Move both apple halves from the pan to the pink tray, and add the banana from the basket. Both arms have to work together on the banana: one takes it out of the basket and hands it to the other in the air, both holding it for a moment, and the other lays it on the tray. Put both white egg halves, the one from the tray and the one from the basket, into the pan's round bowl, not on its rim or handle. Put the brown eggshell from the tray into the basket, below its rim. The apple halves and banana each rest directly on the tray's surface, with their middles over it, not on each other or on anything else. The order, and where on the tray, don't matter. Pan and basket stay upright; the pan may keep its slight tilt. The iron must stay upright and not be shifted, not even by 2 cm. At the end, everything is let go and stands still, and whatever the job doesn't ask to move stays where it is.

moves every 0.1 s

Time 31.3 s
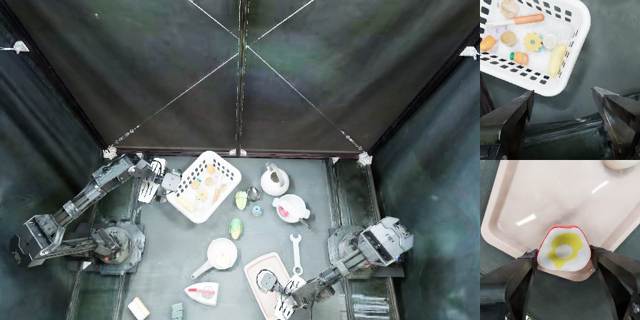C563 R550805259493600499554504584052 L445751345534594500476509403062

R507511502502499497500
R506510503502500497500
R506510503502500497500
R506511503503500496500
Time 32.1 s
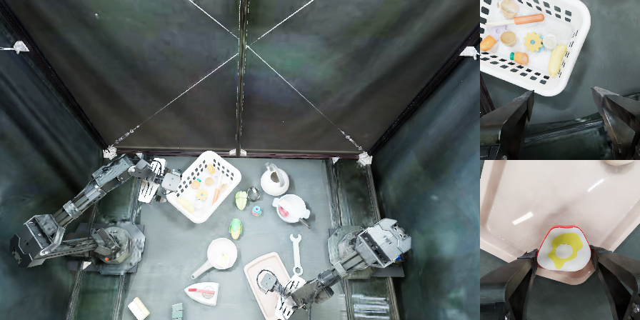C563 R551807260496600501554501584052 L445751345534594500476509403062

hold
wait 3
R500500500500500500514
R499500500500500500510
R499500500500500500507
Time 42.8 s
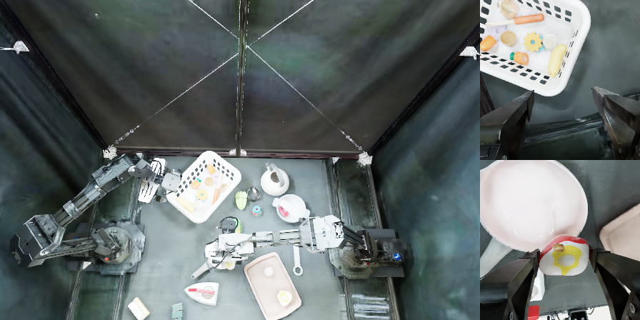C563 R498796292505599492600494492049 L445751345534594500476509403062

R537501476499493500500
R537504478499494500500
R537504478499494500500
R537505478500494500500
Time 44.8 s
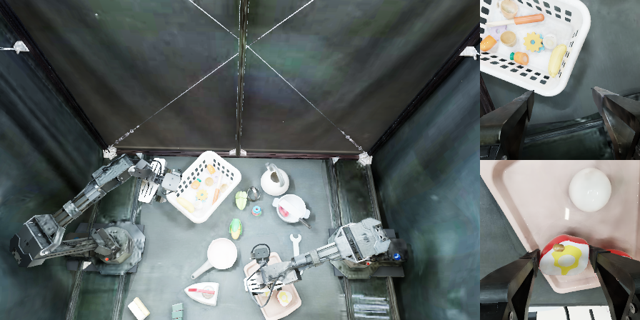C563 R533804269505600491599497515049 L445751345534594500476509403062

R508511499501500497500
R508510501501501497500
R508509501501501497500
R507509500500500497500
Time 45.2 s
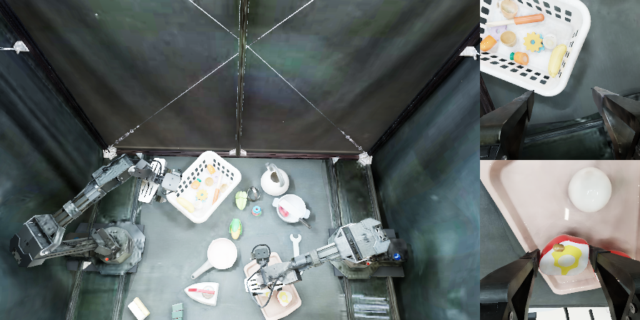C563 R533805269505600491599497515049 L445751345534594500476509403062

R507509500500500497500
R505507501
R503504500
R501502500
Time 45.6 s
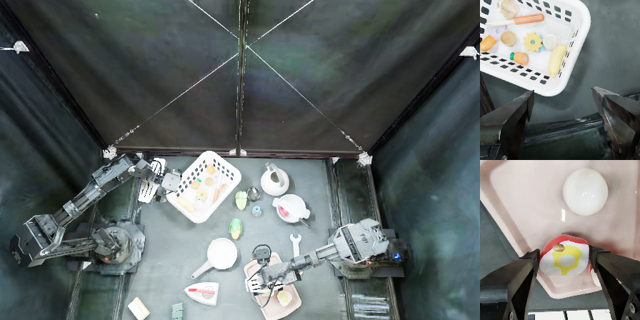C563 R534807269507599492599494515049 L445751345534594500476509403062

hold
hold
hold
hold
R500500501500500500514
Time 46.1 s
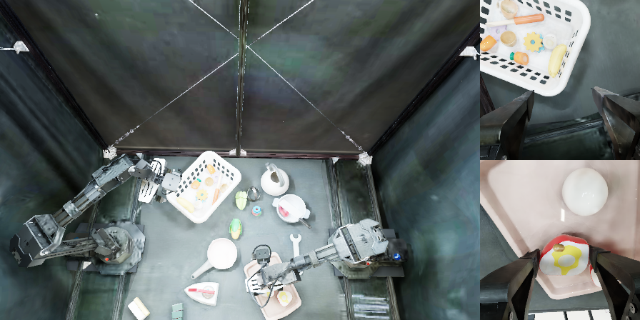C563 R534807269507599491599494515049 L445751345534594500476509403062

R500500500500500500513
R500500500500500500509
hold
hold
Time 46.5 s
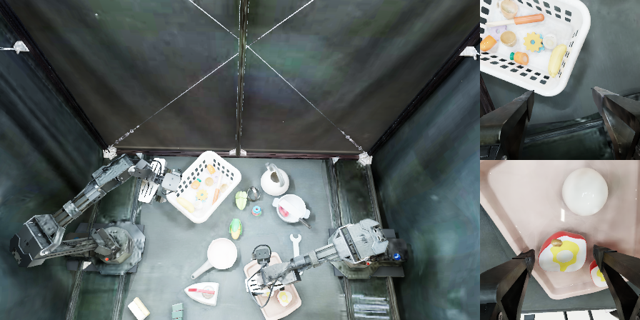C563 R534807269507599491599494515061 L445751345534594500476509403062

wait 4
R500488504
R500475509501500501500
R500473518500498503500
R498477525500498506500
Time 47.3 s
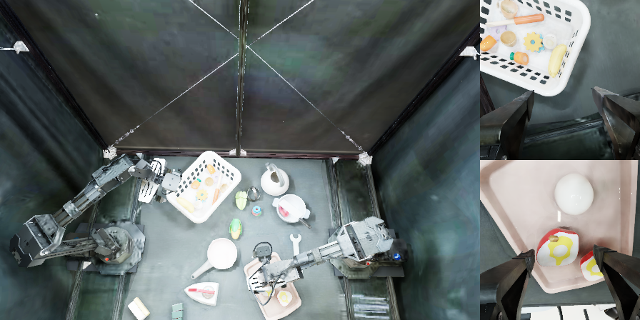C563 R536803270508599492598493517061 L445751345534594500476509403062

R499485527500499505500
R500490524500499504500
R500491518500499504500
R500493511500500503500
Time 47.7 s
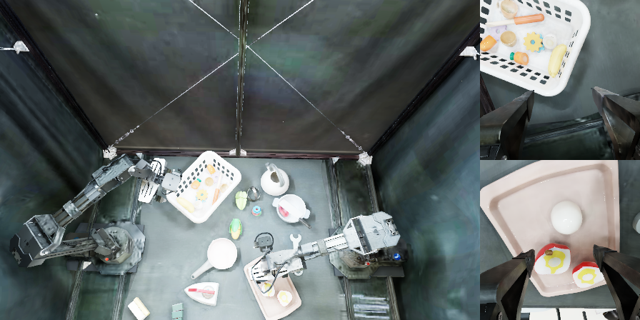C563 R536800279505600492598497519061 L445751345534594500476509403062

R499494510
R499494510500499503500
R499494512500500503500
R500494511
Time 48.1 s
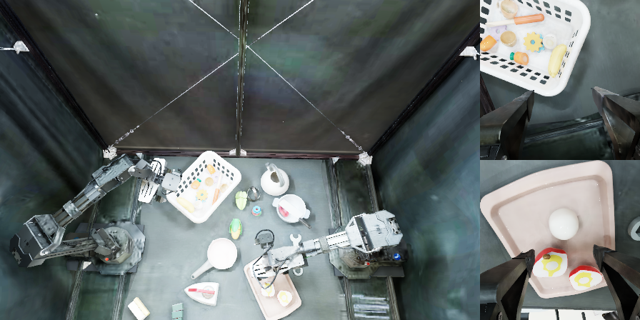C563 R537799281503600492598498520061 L445751345534594500476509403062

R500493511501500503500
R500494511501499503500
R498495508
R498495505
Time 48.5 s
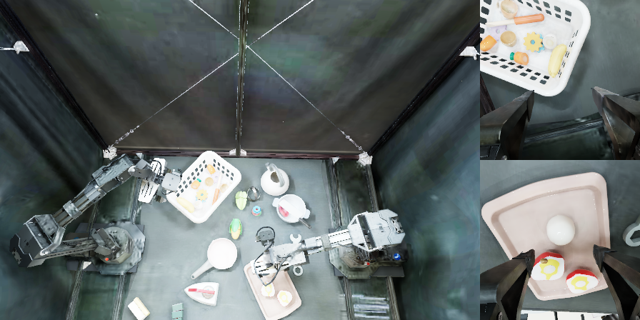C563 R537798284502600493598499521061 L445751345534594500476509403062

R498496503
R498496503
R498496503
R498496503
R499497502
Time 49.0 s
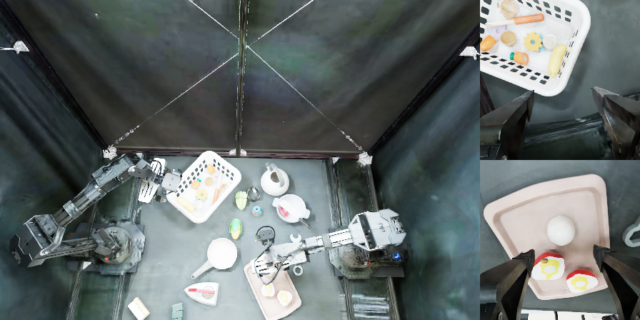C563 R537798284501600493598500521061 L445751345534594500476509403062

R499498501
hold
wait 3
R499509499500500500494
R499516498500500500494
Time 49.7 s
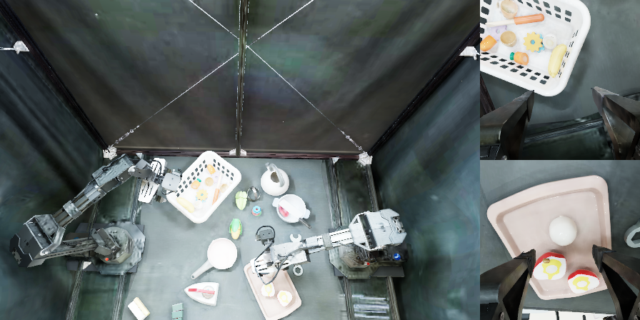C563 R536798284500600493598502520058 L445751345534594500476509403062

R501520498500500499493
R502520497500500498495
R503518497
R502516497
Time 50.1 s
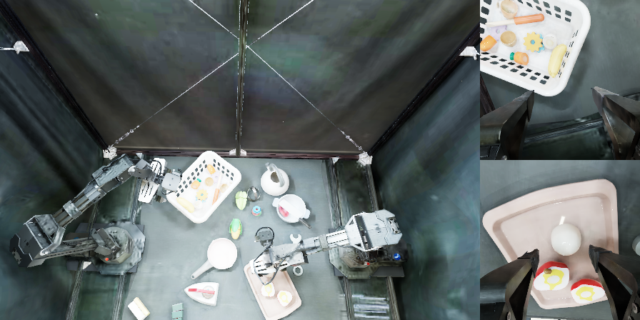C563 R536802284499600493598502520052 L445751345534594500476509403062

R504516497
R503514497
R503514497
R503514497
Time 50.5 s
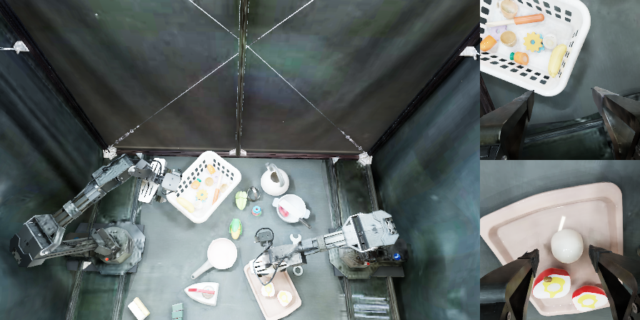C563 R536806284499600493598502519052 L445751345534594500476509403062

R504512497
R504508497
R504506497
R504506497
R503506497
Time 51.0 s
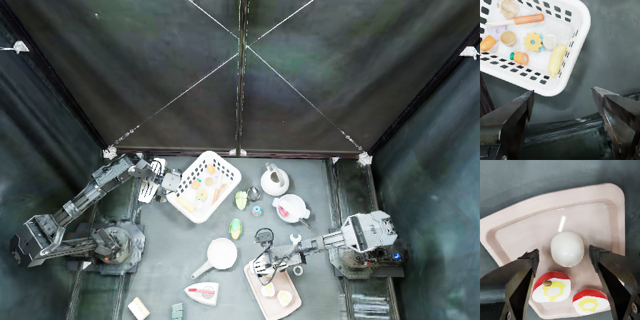C563 R536807284499600493598502519052 L445751345534594500476509403062

R503506497
R503504497
R501502498
R501501498
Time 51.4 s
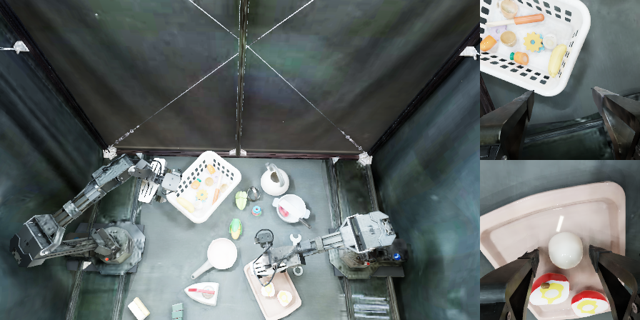C563 R537808284501600493598501520052 L445751345534594500476509403062

hold
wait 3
R500500500500500500494
R500500501500500500494
R500500501500500500488
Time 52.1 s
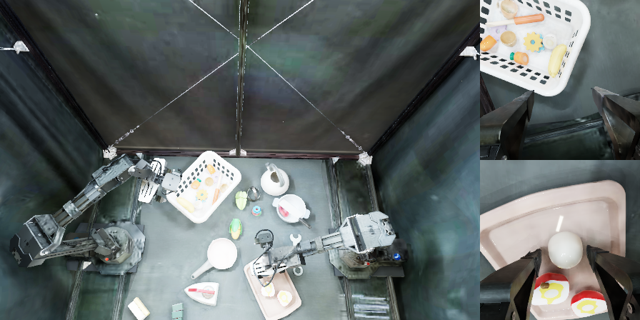C563 R537809283501600493598501520044 L445751345534594500476509403062

R500500500500500500488
R500500500500500500488
R500500500500500500488
R500500500500500500488
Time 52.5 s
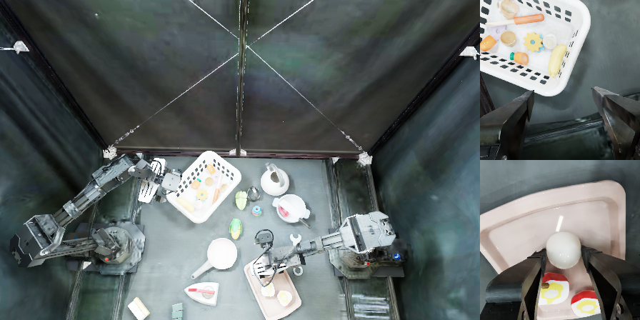C563 R537809283501600493598501520035 L445751345534594500476509403062

R500500500500500500494
R500500500500500500494
R500500500500500500494
R500500500500500500504
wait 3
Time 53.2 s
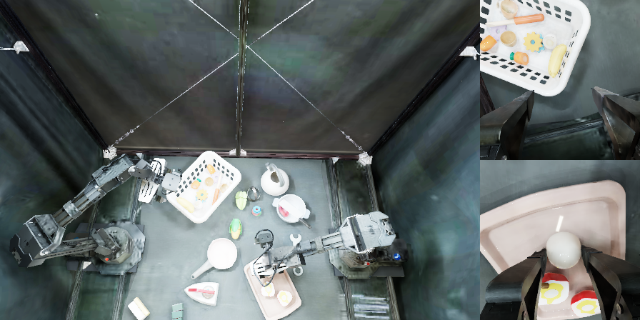C563 R537809283501600493598501520035 L445751345534594500476509403062

R499487501 L502507502497502503478
R498474503 L505515504495504507478
R486466508500502501500 L507519508494505509488
R473463512500504503500 L508520509494505510500
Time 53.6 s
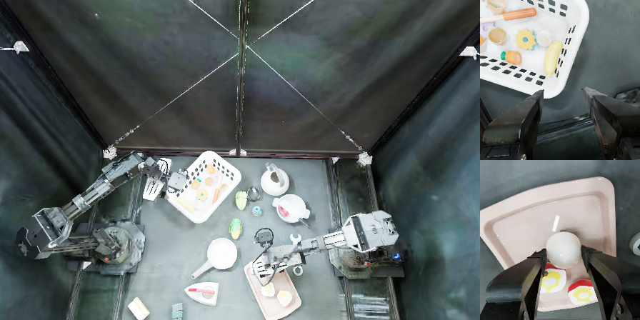C563 R537804284504600493598498521035 L446756346527596494472502404041

R470466515500505503500 L507520509494505509500
R466477518500506502500 L508519508494506509500
R461487520500507502500 L509519509494506509500
R458494522501508502500 L508520508494506510500
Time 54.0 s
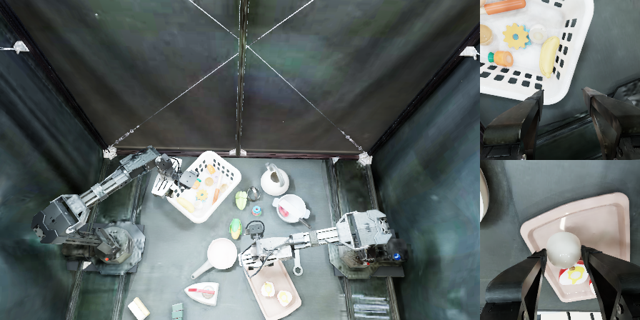C563 R527796289502600492599499515035 L449764349515598484467490406041

R458496522501508501500 L508519508494506510500
R458496521501509501500 L508519508493507510500
R457495521500509502500 L509519509493507509500
R458496522500508502500 L508520509494506510500
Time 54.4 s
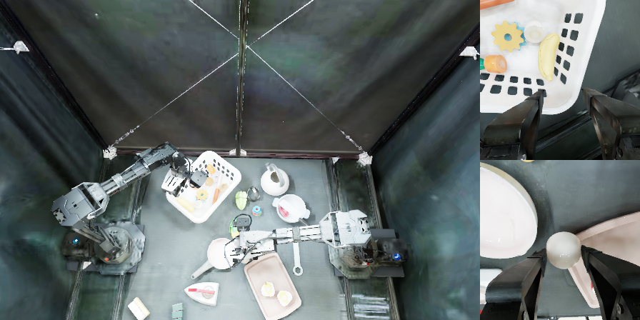C563 R511797296502600493600499506035 L452773353499597474463475410041

R458495522501508502500 L508519509494506510500
R458494522501509501500 L508519508494507510500
R458498522501509502500 L509521509493507510500
R462503521501508502500 L509522509492507511500
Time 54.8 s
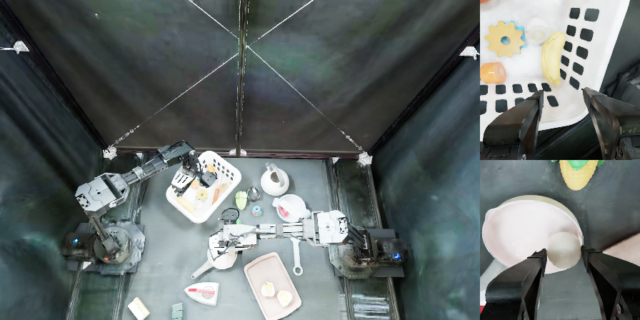C563 R498799301502600494600498498035 L455782356484592465462462416041

R470503517501506502500 L508516508494506509500
R482504511500504502500 L506516506495506507500
R490504506500503502500 L505514504496505506500
R493502505500502503500 L504513503497504505500
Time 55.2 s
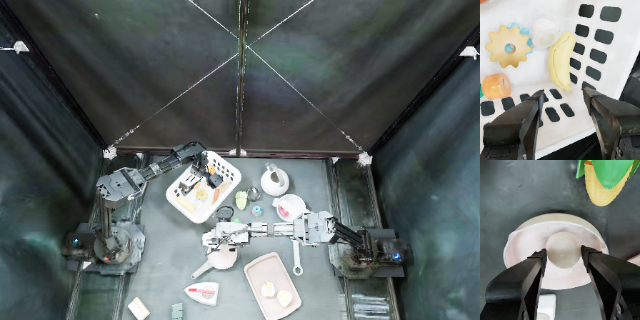C563 R494803304502600494600497495035 L457789358473587460462452421040

R494500504500502503500 L503510502497504505500
R495499503 L502505502498504503500
R497500504 L500502500
R498500504 L499501498
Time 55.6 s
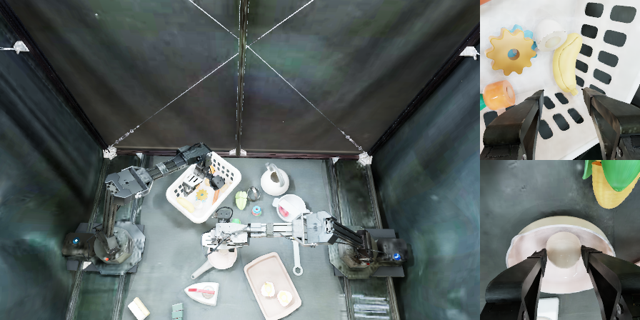C563 R493805304501600494600499495035 L457793358468585458462448423040

R498499503 L499502497
R498500503 L497504496
R498500503 L496505495
R498500503 L496503495
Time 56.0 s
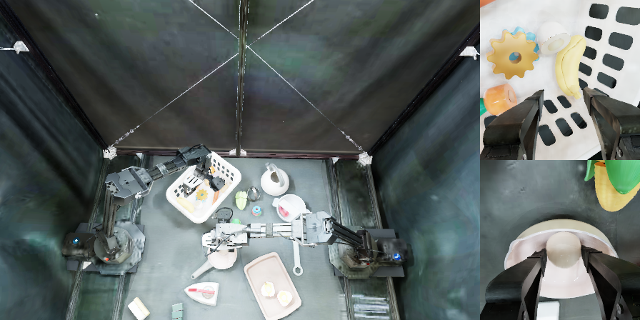C563 R493807304501600494600499494035 L457795358469586459462449423040

R498498503 L497501496
R499496503 L497499496
R498494503 L497498497
R498495503 L498497498
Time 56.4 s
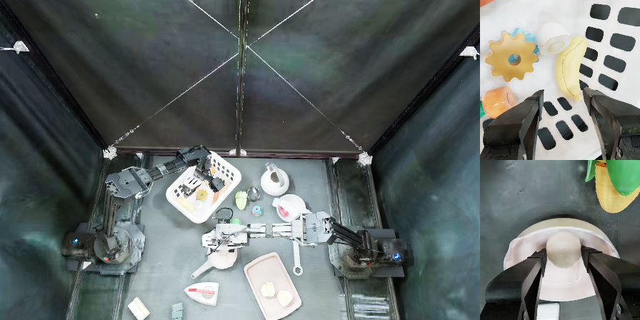C563 R493807304501600494600499494035 L457796357469586459462449423040

R498495503 L497497497
R498495503 L499496498
R498495503 L499496499
R498495502 L500496500
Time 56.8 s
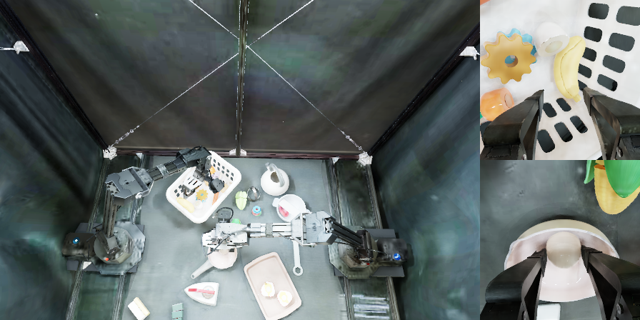C563 R493807305501600494600499493035 L456796357468585458461448424040

R499496502 L500496500
R499496500 L500497501
R499496500
R499496500
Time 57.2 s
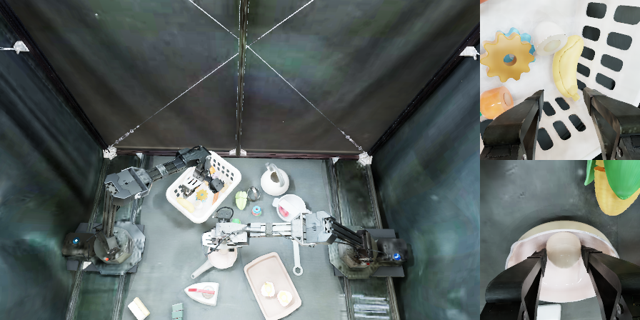C563 R492807305501600494600499493035 L456796357468585459461448424040

R499496500
R499496499
hold
hold
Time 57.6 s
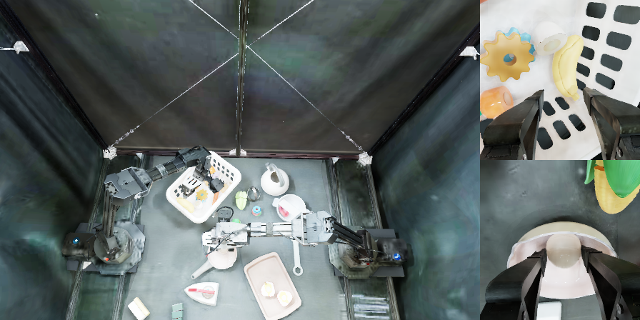C563 R492806305500600494600500493035 L456795357468585459461449424040

hold
hold
R500500500500499500519 L498503498497502500495
R500500500500500500519 L497506497494504499495
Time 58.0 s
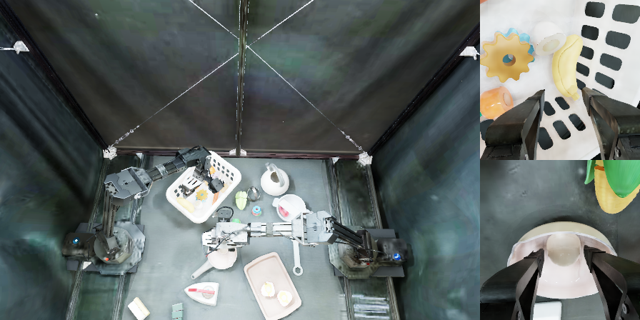C563 R492806305500600494600500493046 L456795357468585458459448425037

R500500500500500500512 L493513493492505499500
L490521489491504500500
R500489501 L488525489493502502500
R500477501 L490524490496500502500
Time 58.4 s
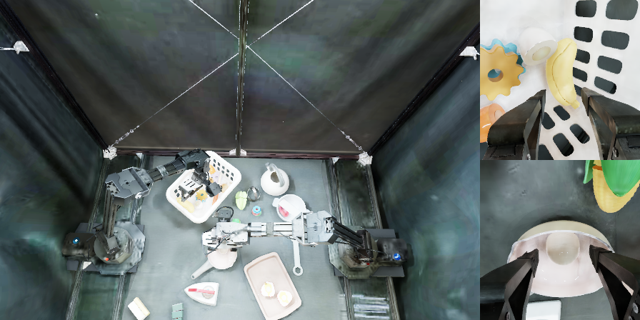C563 R493805305501600494600499493053 L454799353467583455454444432036

R499469502 L492519492498499502500
R497469502 L494515494
R497473502 L495512495
R497477503 L495511495
